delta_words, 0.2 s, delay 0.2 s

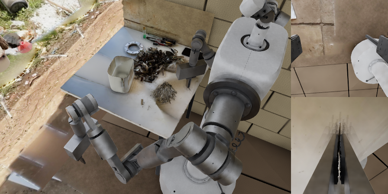R 262 1067 966, -1 100 0, 95 0 30, 1. L -256 992 481, 1 100 1, 48 -2 88, 94. Camera 1096, 0 78 63, 100 0 0

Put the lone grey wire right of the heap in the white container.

R left 50 up 22 away 7 tipaway 1 ccw 5 tipleft 5 close 1 L right 0 tipaway 0
